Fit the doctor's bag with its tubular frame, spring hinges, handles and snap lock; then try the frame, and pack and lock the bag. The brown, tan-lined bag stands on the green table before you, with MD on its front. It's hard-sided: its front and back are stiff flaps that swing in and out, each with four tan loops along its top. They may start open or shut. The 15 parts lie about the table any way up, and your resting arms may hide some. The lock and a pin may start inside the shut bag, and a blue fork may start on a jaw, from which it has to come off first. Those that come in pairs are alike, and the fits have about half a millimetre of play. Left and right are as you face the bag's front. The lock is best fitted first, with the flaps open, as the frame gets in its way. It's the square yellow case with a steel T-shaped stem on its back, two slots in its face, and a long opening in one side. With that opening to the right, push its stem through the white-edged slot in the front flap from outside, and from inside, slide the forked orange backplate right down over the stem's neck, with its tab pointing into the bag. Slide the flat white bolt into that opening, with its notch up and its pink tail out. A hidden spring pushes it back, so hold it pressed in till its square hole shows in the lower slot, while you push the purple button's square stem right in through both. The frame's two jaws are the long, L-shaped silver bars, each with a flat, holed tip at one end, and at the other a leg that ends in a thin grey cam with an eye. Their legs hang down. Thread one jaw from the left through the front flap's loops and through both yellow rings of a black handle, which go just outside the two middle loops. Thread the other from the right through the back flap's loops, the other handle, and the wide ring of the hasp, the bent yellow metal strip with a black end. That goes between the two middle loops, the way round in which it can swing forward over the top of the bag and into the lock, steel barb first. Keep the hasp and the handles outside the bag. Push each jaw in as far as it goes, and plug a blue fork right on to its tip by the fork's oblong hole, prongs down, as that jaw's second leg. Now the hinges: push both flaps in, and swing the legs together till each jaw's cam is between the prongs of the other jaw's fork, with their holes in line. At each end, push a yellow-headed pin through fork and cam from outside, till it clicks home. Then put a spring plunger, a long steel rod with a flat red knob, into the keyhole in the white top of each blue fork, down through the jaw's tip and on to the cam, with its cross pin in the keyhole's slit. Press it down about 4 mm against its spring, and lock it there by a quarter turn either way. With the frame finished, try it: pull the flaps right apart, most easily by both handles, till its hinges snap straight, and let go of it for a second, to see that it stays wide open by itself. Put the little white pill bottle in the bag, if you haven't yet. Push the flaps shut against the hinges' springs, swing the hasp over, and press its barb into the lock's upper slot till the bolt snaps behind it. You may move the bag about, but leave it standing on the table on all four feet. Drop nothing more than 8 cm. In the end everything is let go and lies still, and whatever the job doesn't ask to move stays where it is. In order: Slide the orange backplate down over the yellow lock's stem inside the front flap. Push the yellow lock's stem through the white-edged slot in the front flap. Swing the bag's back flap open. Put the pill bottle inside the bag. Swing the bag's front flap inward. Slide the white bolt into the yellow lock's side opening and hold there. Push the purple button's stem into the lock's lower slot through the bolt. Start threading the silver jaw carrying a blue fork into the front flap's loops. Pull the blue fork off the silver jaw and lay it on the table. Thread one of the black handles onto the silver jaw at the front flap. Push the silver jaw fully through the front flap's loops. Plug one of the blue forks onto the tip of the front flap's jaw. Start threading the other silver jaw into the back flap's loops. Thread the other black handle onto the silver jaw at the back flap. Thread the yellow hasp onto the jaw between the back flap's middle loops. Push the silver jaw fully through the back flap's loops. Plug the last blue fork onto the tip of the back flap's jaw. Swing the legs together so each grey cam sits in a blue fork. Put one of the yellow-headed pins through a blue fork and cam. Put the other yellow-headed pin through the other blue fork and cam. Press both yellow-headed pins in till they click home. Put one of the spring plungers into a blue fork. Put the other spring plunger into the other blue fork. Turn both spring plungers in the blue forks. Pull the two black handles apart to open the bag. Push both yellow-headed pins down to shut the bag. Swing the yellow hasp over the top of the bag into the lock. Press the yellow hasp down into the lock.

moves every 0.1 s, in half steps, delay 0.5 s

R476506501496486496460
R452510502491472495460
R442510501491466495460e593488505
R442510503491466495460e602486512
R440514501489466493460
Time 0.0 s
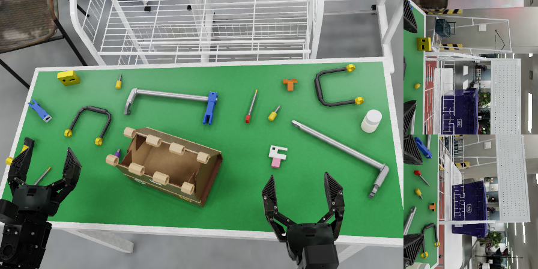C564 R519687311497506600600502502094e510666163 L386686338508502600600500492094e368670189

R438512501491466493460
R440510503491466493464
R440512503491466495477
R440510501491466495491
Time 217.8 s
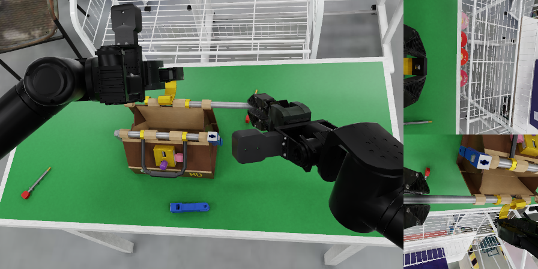C564 R498685346456561566508429570014e573622234 L455682369515582555599490488027e376631289

L500508500501500506490
L500512500
L500510500e496490502
L500512500e494490503
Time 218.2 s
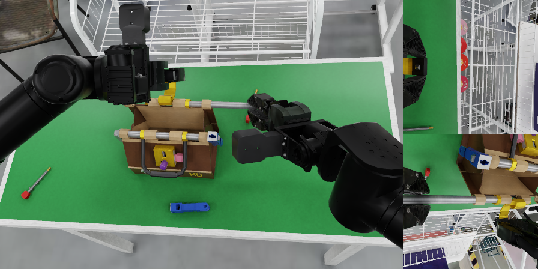C564 R498685346456561566508429570014e573622234 L455682369510582556599497487027e379630290

L498510500
L500514500
L500510500
L498506498
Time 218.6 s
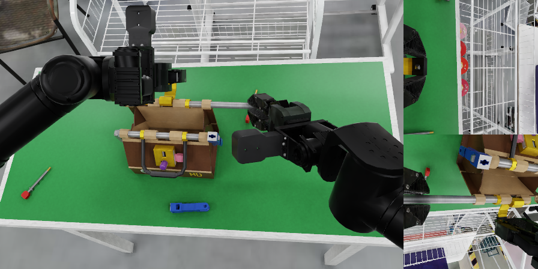C564 R498685346456561566508429570014e573622234 L455684369507583556599500488027e380629290

L500504498
L500504498
L500504498
L500504498
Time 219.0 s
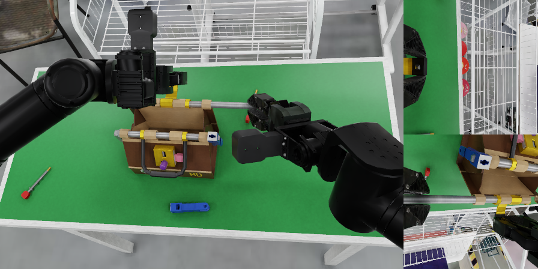C564 R498685346456561566508429570014e573622234 L455686370507582556599500488027e380628290

L500504498
L500504498
L500504498
L500504498
hold
R494500501
R488500501
R486500502
R484498502
R500500500
R500500500500500500490
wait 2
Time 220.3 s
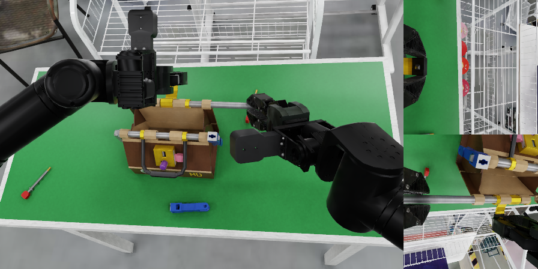C564 R498685346457561566508429570014e572622234 L455686370507582556599500488027e380629290

hold
hold
R504500500
R512498501502500498490
